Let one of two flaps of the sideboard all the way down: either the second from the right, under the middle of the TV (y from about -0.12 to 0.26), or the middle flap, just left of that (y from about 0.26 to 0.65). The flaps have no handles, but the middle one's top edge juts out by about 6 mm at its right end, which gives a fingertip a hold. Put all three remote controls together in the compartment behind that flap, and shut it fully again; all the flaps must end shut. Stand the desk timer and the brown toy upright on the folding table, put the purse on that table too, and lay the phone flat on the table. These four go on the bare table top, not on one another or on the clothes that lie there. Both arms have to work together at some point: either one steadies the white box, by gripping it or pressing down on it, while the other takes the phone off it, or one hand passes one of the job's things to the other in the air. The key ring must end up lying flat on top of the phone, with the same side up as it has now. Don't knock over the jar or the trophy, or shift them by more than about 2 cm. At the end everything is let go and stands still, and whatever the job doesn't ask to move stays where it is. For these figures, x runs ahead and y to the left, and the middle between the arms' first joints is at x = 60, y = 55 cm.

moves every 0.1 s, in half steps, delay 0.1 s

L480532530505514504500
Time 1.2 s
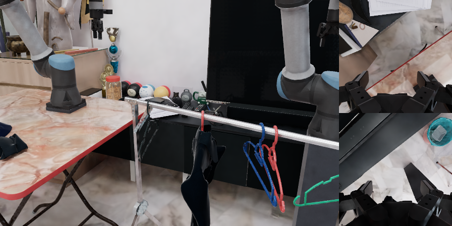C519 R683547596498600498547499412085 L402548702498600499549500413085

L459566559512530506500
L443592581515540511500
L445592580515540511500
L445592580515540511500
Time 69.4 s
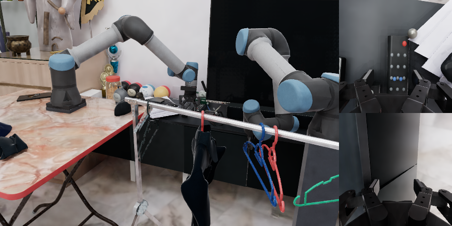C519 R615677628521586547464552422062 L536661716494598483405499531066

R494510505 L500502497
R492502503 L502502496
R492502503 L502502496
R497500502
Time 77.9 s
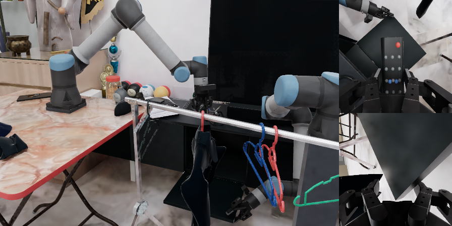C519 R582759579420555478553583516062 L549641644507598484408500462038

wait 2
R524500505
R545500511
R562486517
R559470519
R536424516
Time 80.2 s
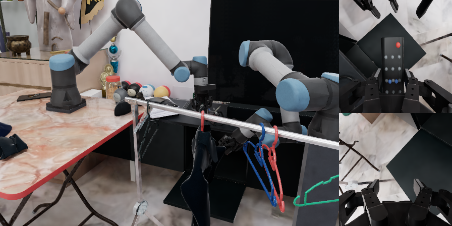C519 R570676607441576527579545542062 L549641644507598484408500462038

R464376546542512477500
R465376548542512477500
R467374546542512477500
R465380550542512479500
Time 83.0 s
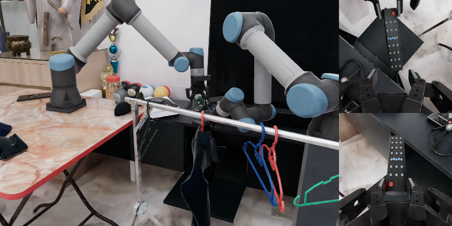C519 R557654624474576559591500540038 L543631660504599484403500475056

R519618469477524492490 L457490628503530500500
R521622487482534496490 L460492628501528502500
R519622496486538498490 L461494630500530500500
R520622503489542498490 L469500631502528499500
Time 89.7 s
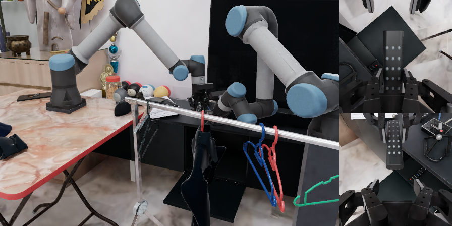C519 R558641626472573563592500540062 L546640649505599487409500458034

R483504537
R486512528 L503496500
R495512514
R496504505
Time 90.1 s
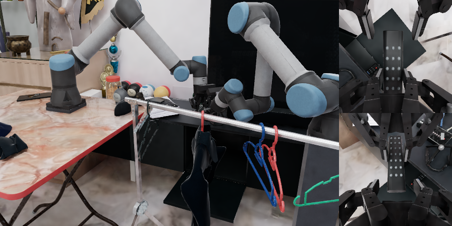C519 R555640631472572563591500541062 L547641646505599487409499458034

hold
hold
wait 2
R500498500500498500460
R500498500500498500460
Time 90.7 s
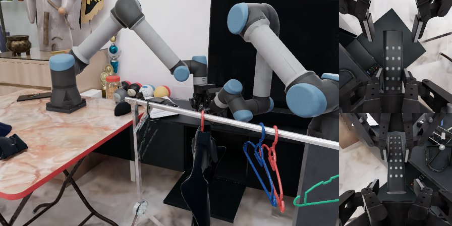C519 R555641632472572563591500541061 L547640646505599487409500458034

R500498500500500500460
R500498500500500500460
R500498500500500500466
R500498500500500500466
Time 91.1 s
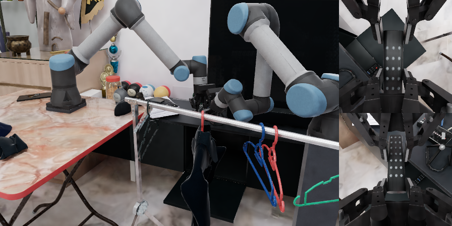C519 R555641632471572563591500541034 L547640647505599487409500458034

R500498500500500500466
hold
L500500500500500500524
L500500500500500500524
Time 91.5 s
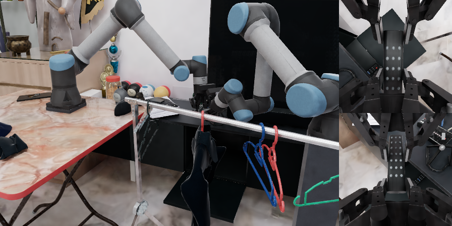C519 R555641632471572563591500541034 L548640647506599487409500458034

L496470505500500500524
L493440510500500500516
R505542476488500494490 L460418524497508500500
R513584453475500489490 L430420533493516500500
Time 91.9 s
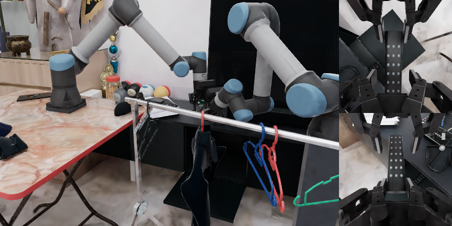C519 R555641631472573562591500541034 L547633648506599487409500459057

R519618444468506486490 L403424541490522500500
R522622452472510488490 L402428542490522500500
R520628470479520491490 L397430543490522500500
R521632482484526495490 L397430543488524501500
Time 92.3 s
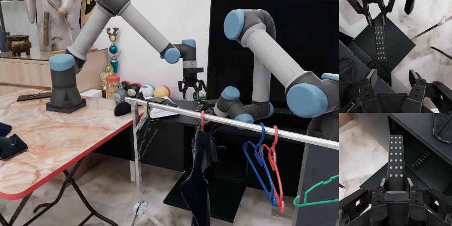C519 R558660623479584550593500537034 L531619655504598481404498470057

R519632496490536497490 L396430544488524501500
R523632501493540498490 L396432544490522500500
R522632506494542499490 L394436545490520500500
R523632508494542499490 L394438545491520501500
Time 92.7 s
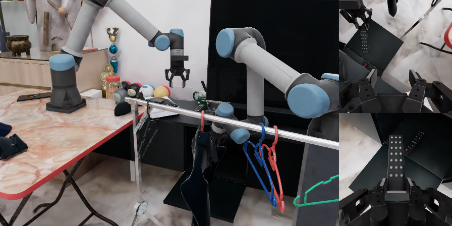C519 R561683623492587548599501516034 L513606663501597474401497485057

R526630518499540498490 L393440546491520501500
R527628527500540497490 L391442547493518500500
R532620544505538496490 L389446549493518500500
R536614556508538497490 L389448549493516500500
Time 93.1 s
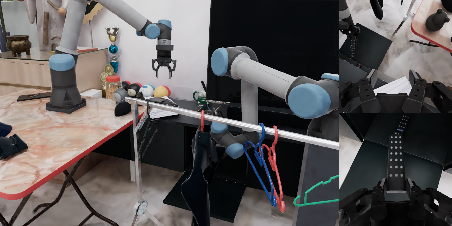C519 R565705627504588548600500491034 L494594672498595469400497497057

R541598574514534495490 L389448549491516501500
R544590584518532494490 L388448550491514501500
R547578595521528492490 L388450550493514500500
R546572597521528492490 L389450549493514500500
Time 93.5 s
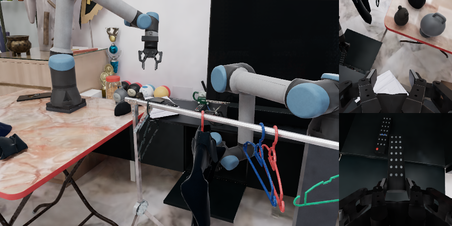C519 R572722642517583554595500470034 L474584681495593465400497507057

R544564591517522493490 L389450549493516500500
R541560584514518495490 L391450550493516500500
R538554569508510497490 L389450551493516500500
R535550558505506496490 L391448550493514500500
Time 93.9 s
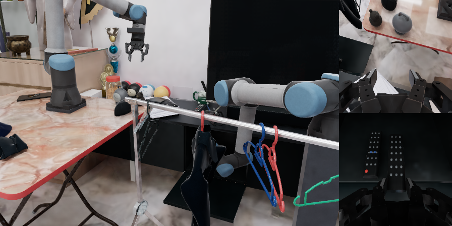C519 R578732659527575560591501458034 L454574690491592461401498517057

R531546546 L391448550493514500500
R528546542 L392448552494514499500
R518538521 L390448553494516499500
R512534506 L392448552493516500500
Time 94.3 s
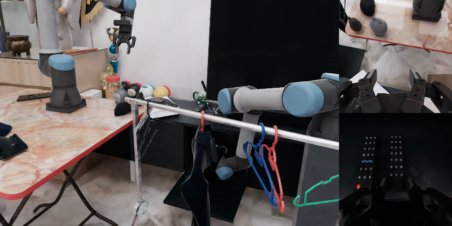C519 R583739668529574561590500456034 L434565700488590458403499525057

R505522494 L392448552494516502500
R505514494 L392448552494514502500
R505508494 L430468533496510501500
R505508494 L471488514
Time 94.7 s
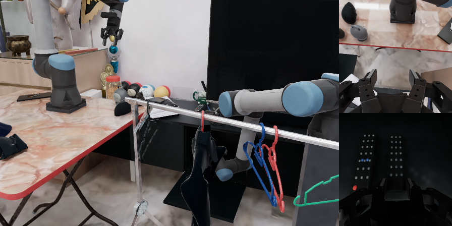C519 R583742669529574560590500456034 L415555709484589456406500534057

R505508496
R504508495
R505506496
R503502498
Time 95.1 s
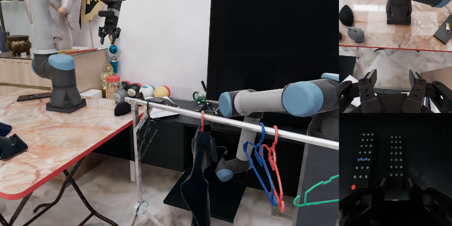C519 R583742669529574560590500456034 L413554710484588456406500535057

hold
hold
hold
R502500499500500500522
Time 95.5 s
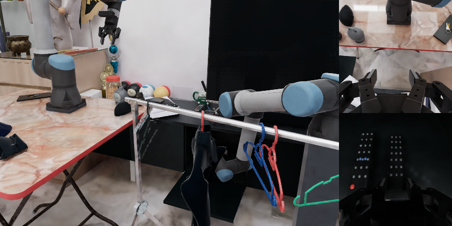C519 R584742668529574560590500456034 L413554710483588456406500535057

R502500499500500500522
R493484488500500500522
R488466477500500500517
R469440468500498500505
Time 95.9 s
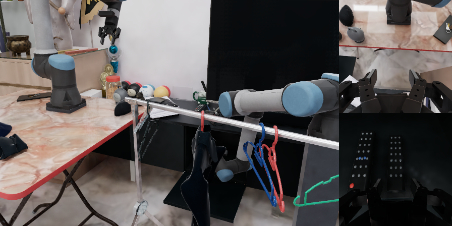C519 R584741667530574560590500456053 L413554710483588456406500535057

R455426469
R432410468503494500500
R422402468503494500500
R418394473503492500500
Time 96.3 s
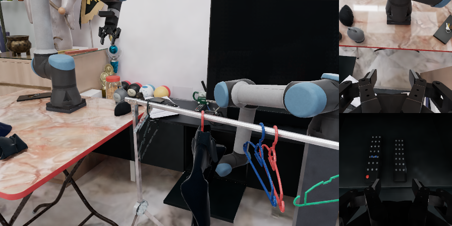C519 R576729660529574560591499458056 L413554710483588456406500535057

R423390477501494502500
R428384483498494501500
R431382486497496502500
R434378491495496504500
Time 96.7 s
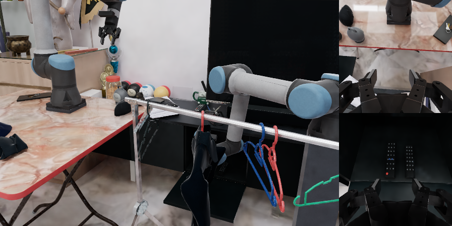C519 R563710655526575561592499461056 L413554710483588456406500535057

R437378492495496504500
R441376494495496504500
R441378494495498504500
R443376500494498505500
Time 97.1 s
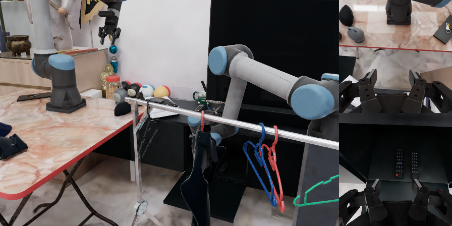C519 R553689653524577559593499463056 L413554710483588456407500535057

R442376502494498505500
R448376521495498504500
R452380535
R464392566
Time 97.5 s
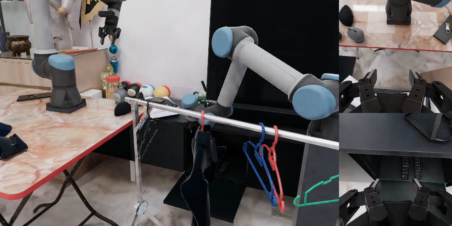C519 R544669655522580556593499464056 L413554710483588456407500535057

R472404584
R490426609
R499442617503498500500
R510460626506498501500
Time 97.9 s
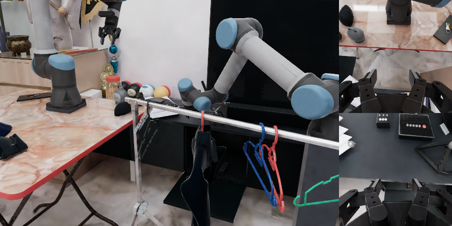C519 R540654671522580556593499464056 L413554710483588456407500535057

R515472625506498498500
R519480627506500498500
R519484627506500498500
R522486628506500498500
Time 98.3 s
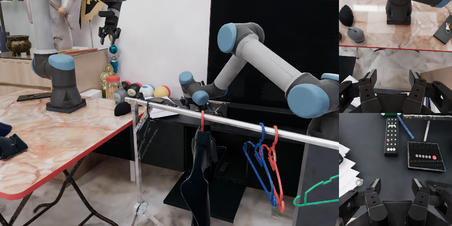C519 R543649693522578559594500465056 L413554710483588456407500535057

R520486626506500498500
R513490579
R505496534
hold
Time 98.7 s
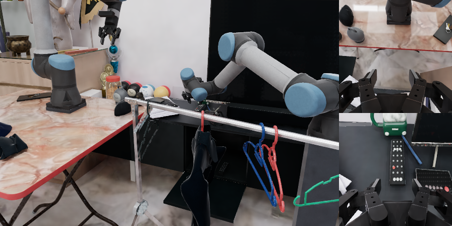C519 R546646712523575561593500465056 L413554710483588456407500535057

hold
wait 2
R503526508
R507552512
R510564520
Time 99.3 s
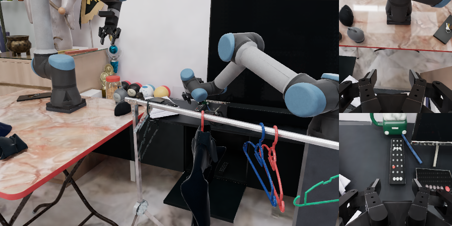C519 R546649713523576561594500465056 L413554710483588456407500535057

R510554525
R511542529
R511538529
R509530523
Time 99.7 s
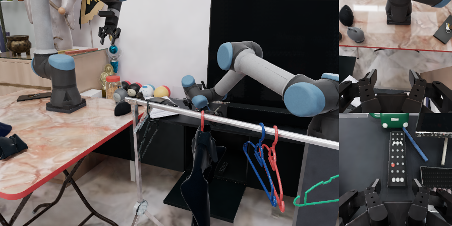C519 R548658717523575561594500465056 L413554710483588456407500535057

R507526517
R504514509
R502508503
hold
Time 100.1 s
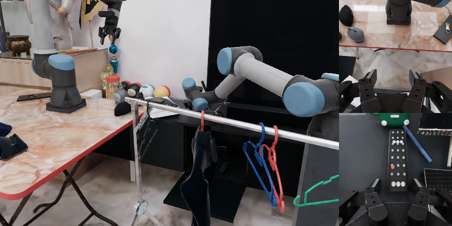C519 R549662720523575561594500465056 L413554710483588456407500535057

hold
hold
R501502502500502500460
R501500502500502500460
R500500500500502500460
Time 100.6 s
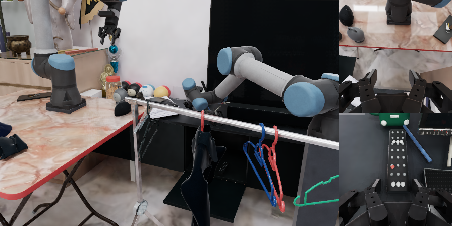C519 R549662720523575561593500464048 L413554710483588456407500535057

R502498499500500500460
R492478493500500500460
R486456488500500500460
R468430456500498500460
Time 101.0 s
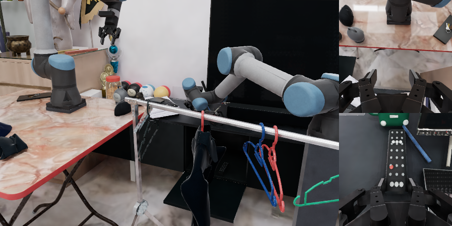C519 R549661719524576561593500464040 L413554710483588456407500535057

R458416429
R461430395496488501490
R470448384493480500490
R483470371491470501490
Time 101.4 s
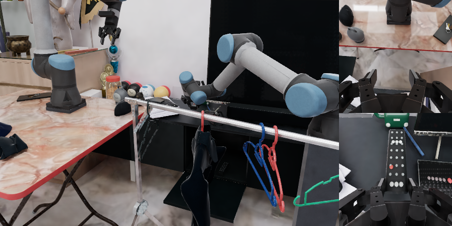C519 R543650705521577560595499468040 L413554710483588456407500535057

R484476370493468500490
R491484368491466501490
R489486369490468500490
R489486369491468501490
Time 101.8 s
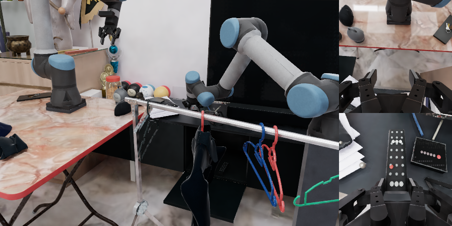C519 R542649681509581558599497488040 L413554710483588456407500535057

R489484369491466501490
R491484368491466501490
R491486368490466500490
R491492368490468500490
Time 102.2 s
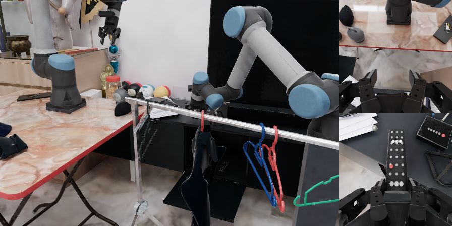C519 R541648657498585553600497509040 L413554710483588456407500535057

R493496369488468501490
R505520378490478503490
R515542385490486503490
R529574414491502501490
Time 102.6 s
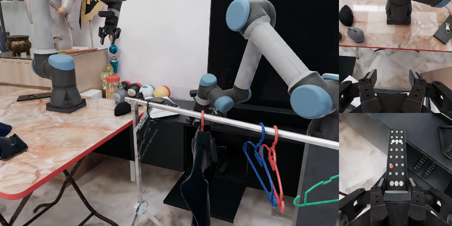C519 R542651634489589545597499526040 L413554710483588456407500535057

R538594437493510500490
R547612466494522499490
R551618478496526501490
R555620490496530501490
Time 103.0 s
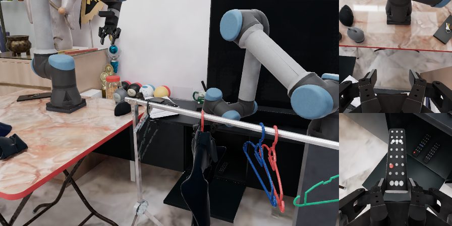C519 R549668623492591542598500518040 L413554710483588456407500535057

R554620493496530501490
R554620495496530498490
R553620498497530500490
R559616509502530499490
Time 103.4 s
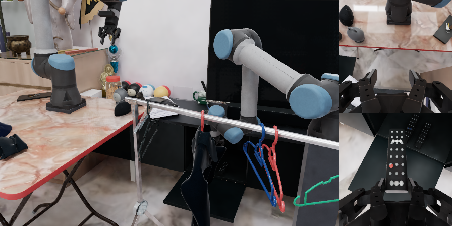C519 R559690621500592540600500500040 L413554710483588456407500535057

R564614520503530498490
R570604538509530496490
R572598551512528496490
R575584569518526497490
